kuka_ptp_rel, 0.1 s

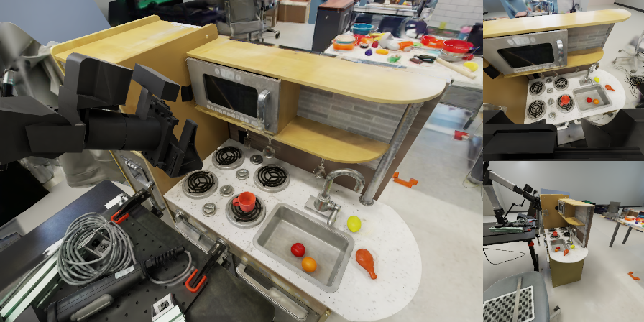R joints 1 87 56 -5 7 6, 420 -6 337, 81 -10 -57, -14 -99 -2, 74. Camera 229 -325 661, 53 48 -70, 62 -78 -6

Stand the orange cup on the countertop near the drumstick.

PTP_REL {A1 0.16, A2 2.99, A3 -0.11, A4 3.08, A5 0.84, A6 0.61}
